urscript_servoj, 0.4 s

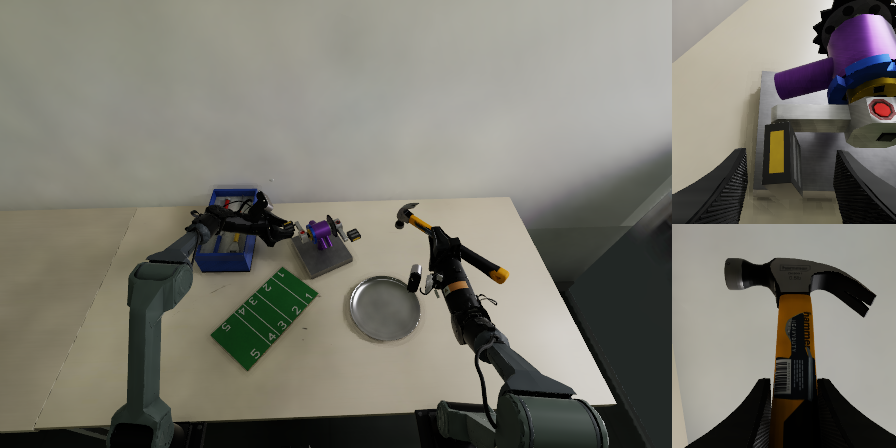R joints -6 72 -21 -15 -44 -81, 357 -303 282, 100 8 -1, 1 0 100, 26. L joints -6 142 -110 -64 55 92, 537 75 108, 28 -78 -57, -91 -40 10, 49. Camera -111 -55 895, 64 -2 -77, -4 -100 0
servoj([-0.1082, 1.2601, -0.3666, -0.2617, -0.7737, -1.4121]) # right
rq_move(190) # right
servoj([-0.1115, 2.4702, -1.9182, -1.1150, 0.9526, 1.6055]) # left
rq_move(131) # left

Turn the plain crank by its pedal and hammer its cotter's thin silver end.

rq_move(255) # right
servoj([-0.1239, 2.4808, -1.9277, -1.1158, 0.9150, 1.5938]) # left
rq_move(130) # left
